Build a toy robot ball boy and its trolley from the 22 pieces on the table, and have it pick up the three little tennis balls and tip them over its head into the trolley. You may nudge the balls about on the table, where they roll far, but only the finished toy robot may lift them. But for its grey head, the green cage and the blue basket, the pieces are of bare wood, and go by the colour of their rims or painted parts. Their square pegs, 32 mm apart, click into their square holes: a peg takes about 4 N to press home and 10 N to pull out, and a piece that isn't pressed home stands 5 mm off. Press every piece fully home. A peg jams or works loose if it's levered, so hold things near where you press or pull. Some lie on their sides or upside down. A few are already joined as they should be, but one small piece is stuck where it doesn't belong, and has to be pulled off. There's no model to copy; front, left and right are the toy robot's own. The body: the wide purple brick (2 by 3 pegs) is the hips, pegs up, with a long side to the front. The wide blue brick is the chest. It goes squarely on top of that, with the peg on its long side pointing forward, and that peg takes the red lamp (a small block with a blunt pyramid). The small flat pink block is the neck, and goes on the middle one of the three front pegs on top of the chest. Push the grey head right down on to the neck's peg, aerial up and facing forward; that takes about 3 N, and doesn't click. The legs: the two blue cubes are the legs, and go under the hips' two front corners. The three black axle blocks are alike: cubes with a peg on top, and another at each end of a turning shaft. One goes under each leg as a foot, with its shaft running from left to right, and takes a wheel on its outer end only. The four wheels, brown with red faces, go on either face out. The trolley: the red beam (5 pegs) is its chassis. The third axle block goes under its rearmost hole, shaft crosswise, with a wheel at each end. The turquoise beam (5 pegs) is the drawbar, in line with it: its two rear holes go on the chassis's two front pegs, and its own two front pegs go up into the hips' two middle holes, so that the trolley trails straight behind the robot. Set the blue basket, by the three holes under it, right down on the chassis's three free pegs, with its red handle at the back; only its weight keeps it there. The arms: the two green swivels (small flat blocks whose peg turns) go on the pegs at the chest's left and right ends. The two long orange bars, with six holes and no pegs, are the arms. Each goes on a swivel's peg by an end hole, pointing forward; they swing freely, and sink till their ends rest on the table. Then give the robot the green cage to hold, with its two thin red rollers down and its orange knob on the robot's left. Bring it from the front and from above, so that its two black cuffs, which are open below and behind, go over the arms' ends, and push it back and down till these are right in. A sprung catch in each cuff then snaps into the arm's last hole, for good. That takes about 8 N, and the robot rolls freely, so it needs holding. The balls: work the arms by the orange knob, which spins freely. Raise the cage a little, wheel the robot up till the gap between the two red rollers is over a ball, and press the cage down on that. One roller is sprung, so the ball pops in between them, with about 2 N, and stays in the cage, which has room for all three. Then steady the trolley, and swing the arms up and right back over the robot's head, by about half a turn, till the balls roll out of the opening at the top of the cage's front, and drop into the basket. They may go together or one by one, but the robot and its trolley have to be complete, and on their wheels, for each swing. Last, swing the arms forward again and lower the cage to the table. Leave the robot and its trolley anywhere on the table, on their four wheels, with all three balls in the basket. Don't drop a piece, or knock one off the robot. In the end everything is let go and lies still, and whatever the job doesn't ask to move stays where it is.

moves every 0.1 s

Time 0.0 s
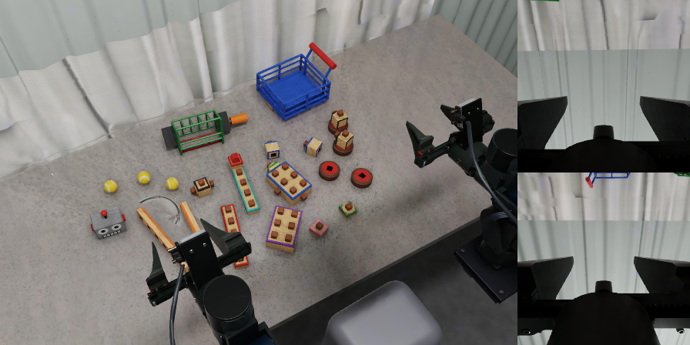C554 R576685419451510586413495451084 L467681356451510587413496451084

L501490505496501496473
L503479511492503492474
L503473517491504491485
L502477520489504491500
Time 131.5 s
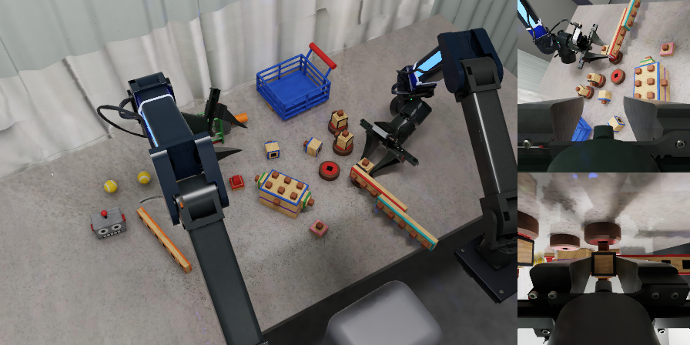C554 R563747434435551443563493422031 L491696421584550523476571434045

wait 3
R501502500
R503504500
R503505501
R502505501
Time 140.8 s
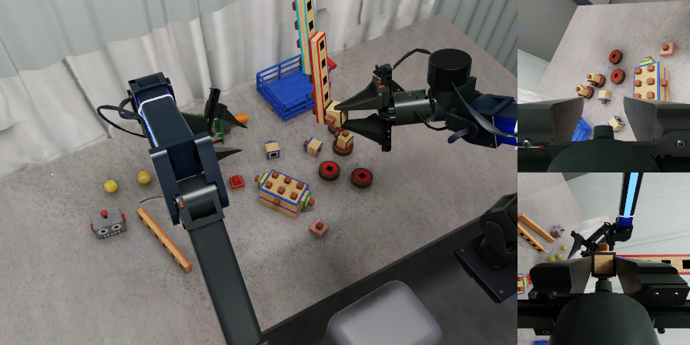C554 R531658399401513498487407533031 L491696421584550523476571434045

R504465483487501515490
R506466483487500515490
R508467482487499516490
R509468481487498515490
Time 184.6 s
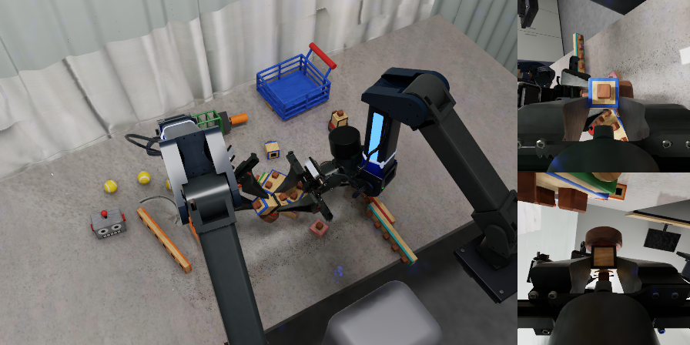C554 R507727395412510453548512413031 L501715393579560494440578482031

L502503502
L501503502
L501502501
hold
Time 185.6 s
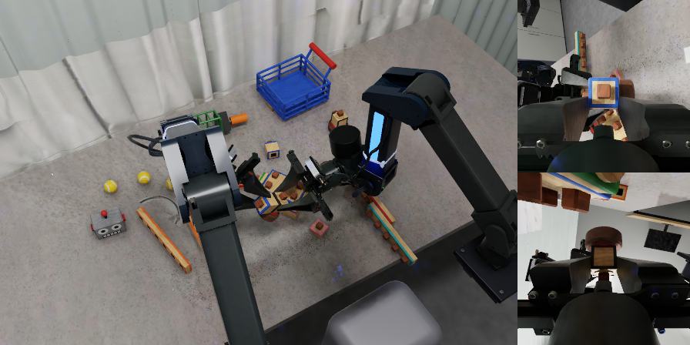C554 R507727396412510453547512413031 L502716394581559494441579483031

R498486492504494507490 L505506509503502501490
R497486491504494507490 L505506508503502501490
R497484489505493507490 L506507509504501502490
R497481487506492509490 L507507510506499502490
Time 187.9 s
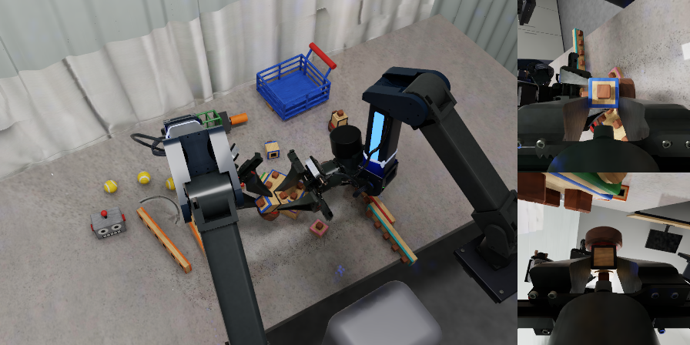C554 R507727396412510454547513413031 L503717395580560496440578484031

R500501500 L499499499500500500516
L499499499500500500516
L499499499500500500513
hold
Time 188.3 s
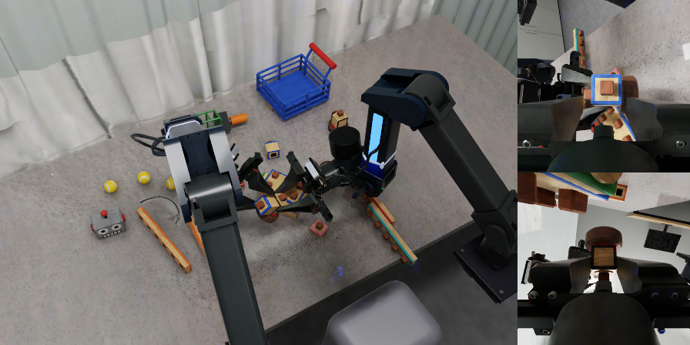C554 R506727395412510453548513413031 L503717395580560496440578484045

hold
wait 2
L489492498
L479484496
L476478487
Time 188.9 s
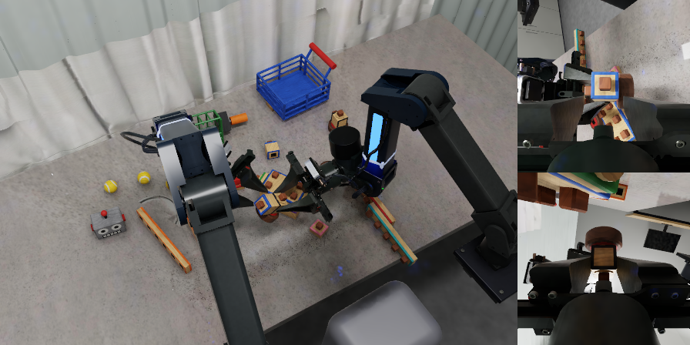C554 R506727395412510453548513413031 L498713394580560496440578484045

L479477478
L487483481
R499501500499501498490 L491485477
R498502500498502497490 L492485471
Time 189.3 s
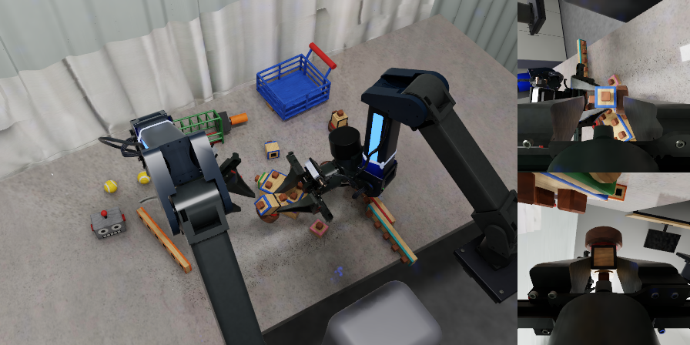C554 R506727395412510453548512413031 L493706385580560496440578484045

R497502500499503496490 L491483470
R495504499499505492490 L493485469
R492506497498507488490 L495485466
R492507497498507488490 L496487472
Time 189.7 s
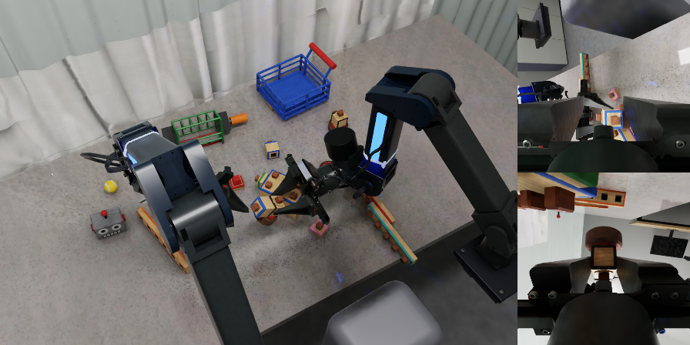C554 R505728394411519458543506410031 L490700373580560496440578484045

R495511496498508486490 L498493485
R498513495499509483490 L500498495
R502516492501509480490
R506518491502508479490
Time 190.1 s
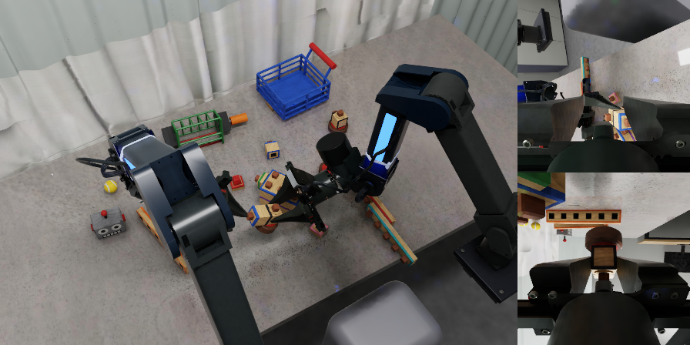C554 R505732391413538467534497406031 L490699371580560496440578484045

R511519491503507479490
R515518490504506479490
R518518490505505480490
R520518491505504481490
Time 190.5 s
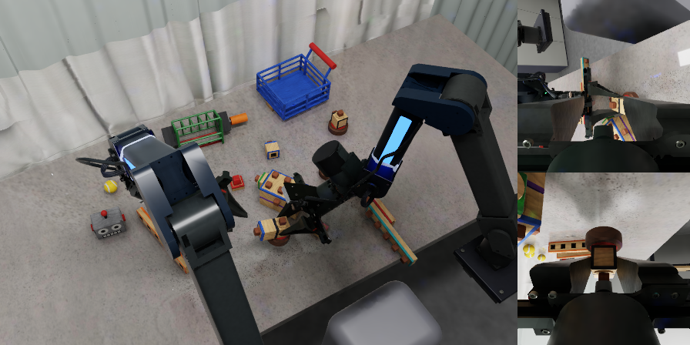C554 R511738387424561475526494404031 L490699371580560496440578484045

R513512496504502488490
R509511497503501492490
R508512498503501494490
R507511497502500495490
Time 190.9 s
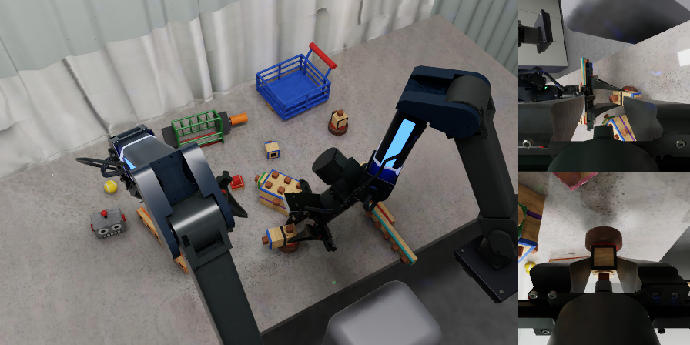C554 R516743385431570479524494403031 L490699371580560496440578484045

R504511499501500497490
R500510500
R498508500
R497505501
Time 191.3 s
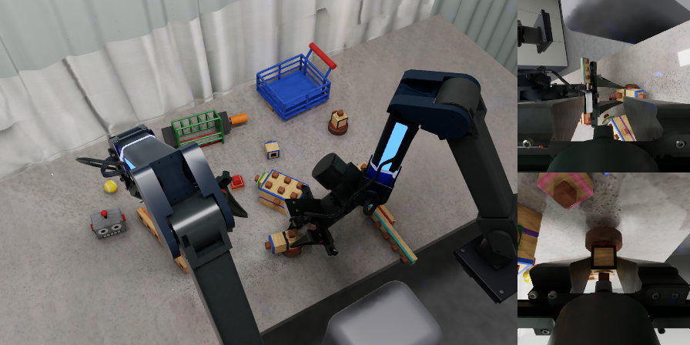C554 R517747385433571479524494403031 L490699371580560496440578484045

R498504501
R498505501
R498506501
R498503501
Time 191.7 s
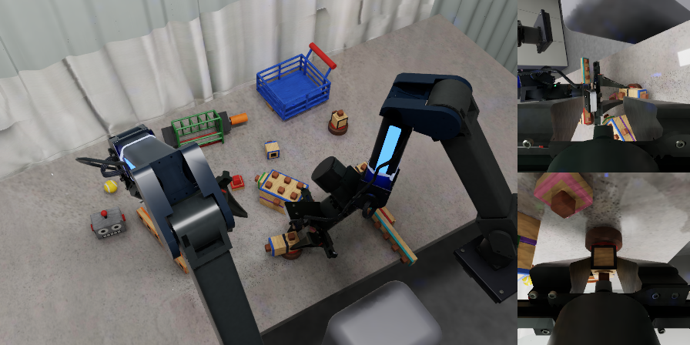C554 R517749385433571479524494403031 L490699371580560496440578484045

R498500501
hold
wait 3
R499500501501501500515
R499500501501500500515
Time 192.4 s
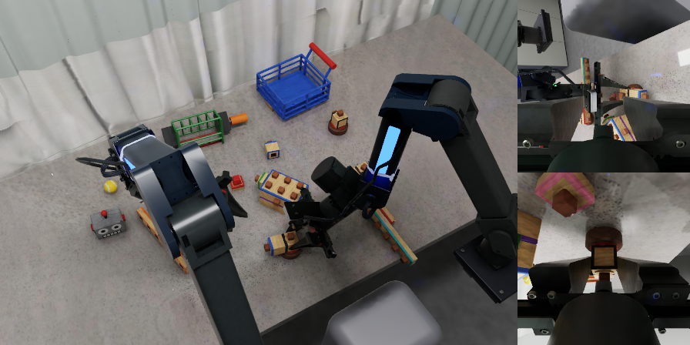C554 R516749385433571480524495403038 L490698371580560496440578484045

R500500500501500500513
hold
hold
hold
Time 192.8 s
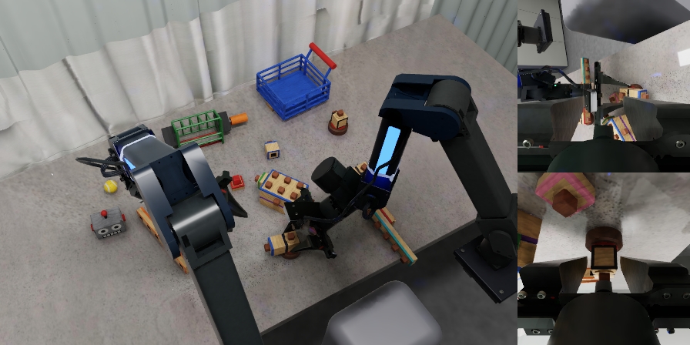C554 R516749385433571480524495403045 L490698371580560496440578484045

hold
R508490503
R516480506499501499500
R516471509499502498500
R513468507498502498500
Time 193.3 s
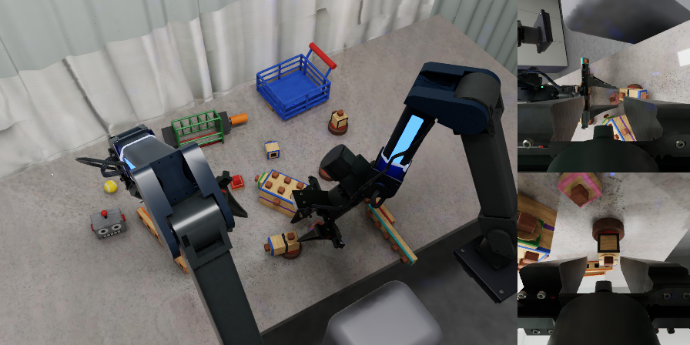C554 R520740388432572482521496402045 L490698371580560496440578484045

R506467508497505496500
R502469511496508495500
R498479516495512493500
R497490519494515491500
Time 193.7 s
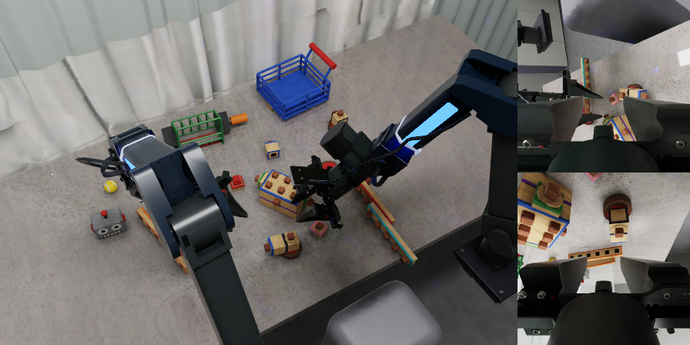C554 R519729393434574487511492401045 L490698371580560496440578484045

R496499523494518490500
R494503526495520490500
R494506527495521491500
R494506527495521491500
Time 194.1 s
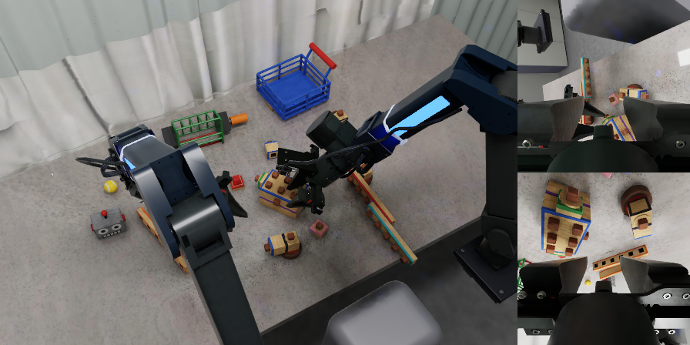C554 R515729402441581498487488402045 L490698371580560496440578484045

R495505528496522492500
R495504528496522493500
R497504527497522493500
R497503527497522493500
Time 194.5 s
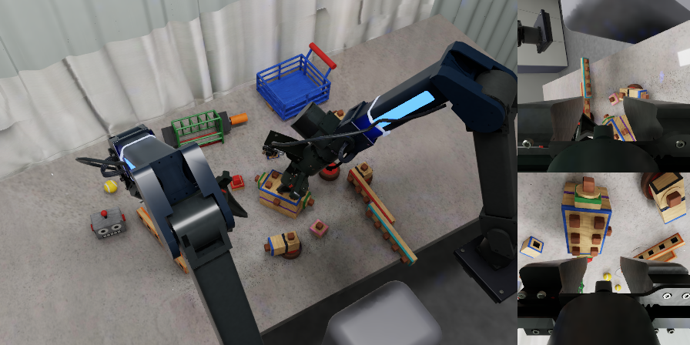C554 R511730412449586510461487409045 L490698371580560496440578484045

R498503527498522494500
R499503528498523495500
R500503528498523495500
R500502527499523495500
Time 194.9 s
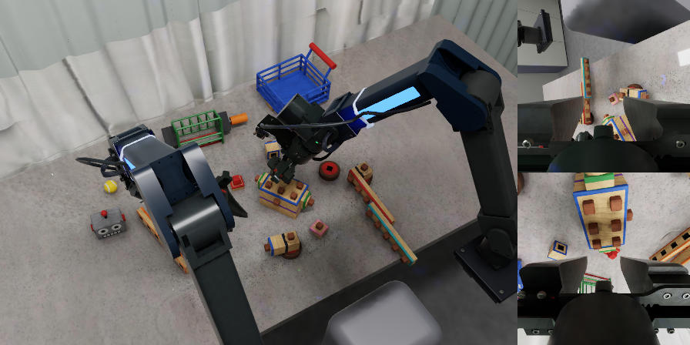C554 R508730421458588521437488423045 L490698371580560496440578484045

R501501526500523496500
R502501526501523496500
R502500526501523496500
R503499526501523497500
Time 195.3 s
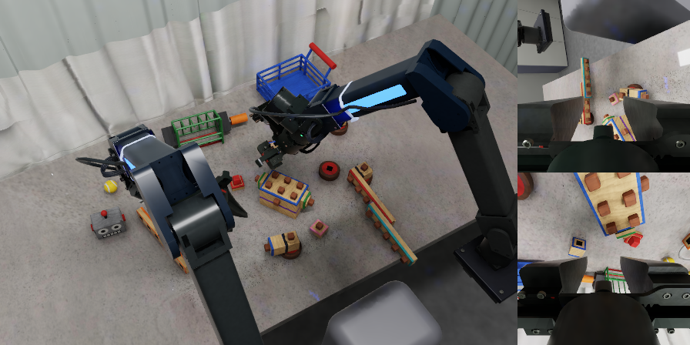C554 R506730430469589532419492442045 L490698371580560496440578484045

R505499526502523497500
R506500526503523498500
R506507524503522498500
R506513522503520498500
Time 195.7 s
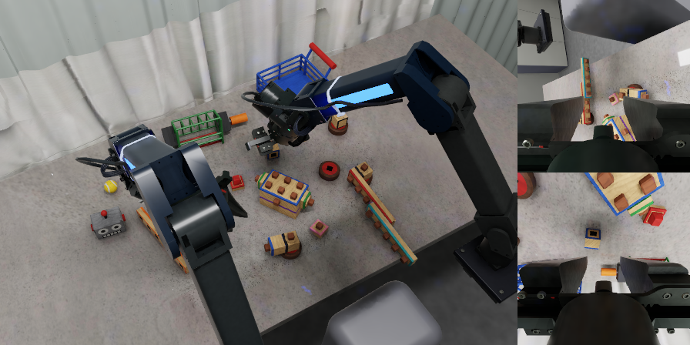C554 R505731439480589542406495465045 L490698371580560496440578484045

R506522518503516498500
R505525514503512499500
R503523511503509500500
R501513509502506500500
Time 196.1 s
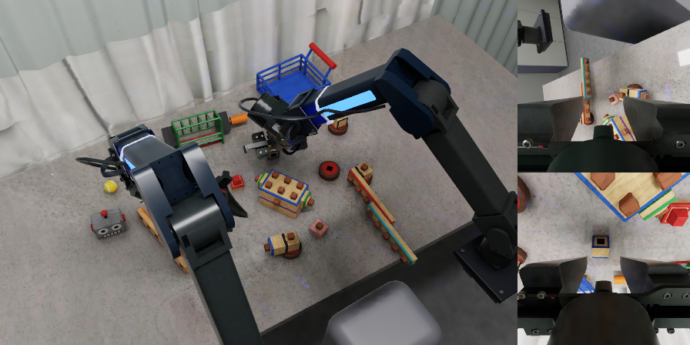C554 R505740443486588546403497477045 L490698371580560496440578484045

R501509509502504500500
R502510509502503500500
R503512508502503499500
R503509507
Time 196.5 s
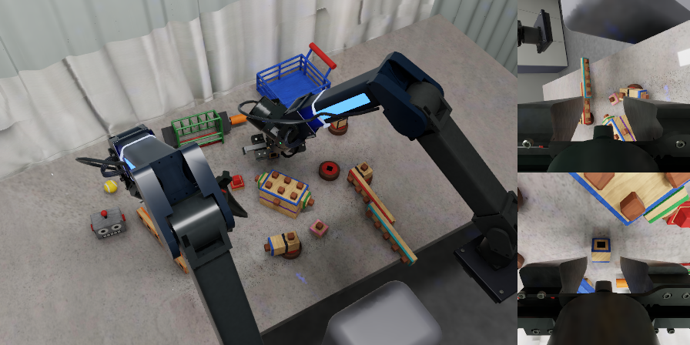C554 R505744445487587547402497479045 L490698371580560496440578484045

R502507506
R502507507
R503508507
R503508506501502500500
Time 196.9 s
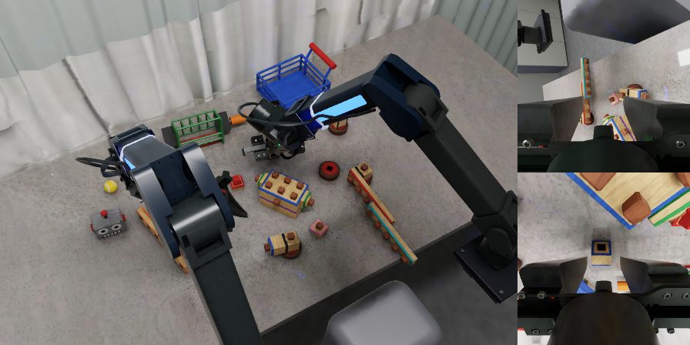C554 R505746446487587547402496480045 L490698371580560496440578484045

R502505505
R502503504
R503502503
R503502502
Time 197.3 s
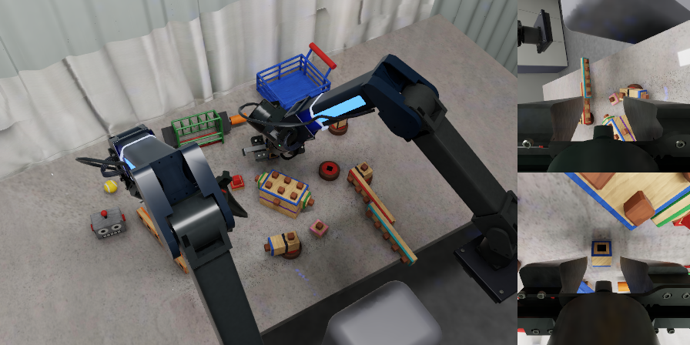C554 R505747447487587547402496480045 L490698371580560496440578484045

R503501502
R503501502
R503501502
R502501501
hold
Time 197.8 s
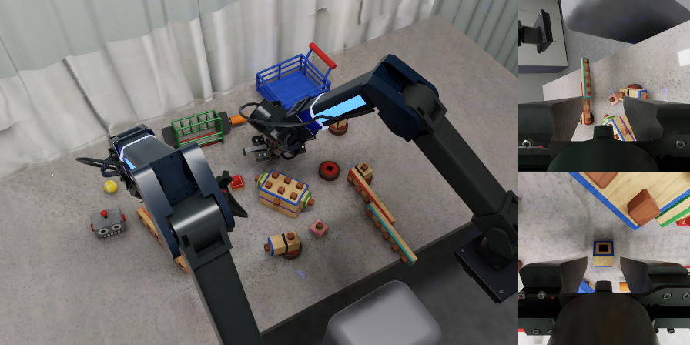C554 R505747447487587548402496481045 L490698371580560496440578484045

hold
hold
R499506503
R499511506500499499500
R500510505
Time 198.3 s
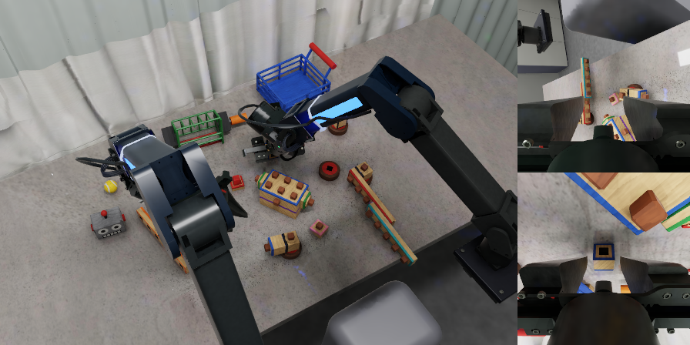C554 R505750448488587548402497481045 L490698371580560496440578484045

R499507505
R496505505
R497507505
R498507505
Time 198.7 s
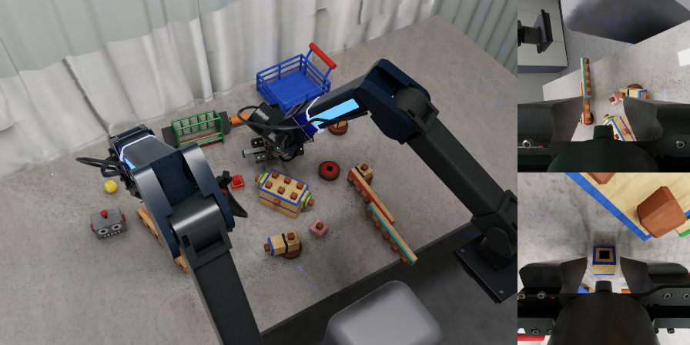C554 R505753450489587548402498481045 L490698371580560496440578484045

R498504503
R498503503
R497504504
R498505503
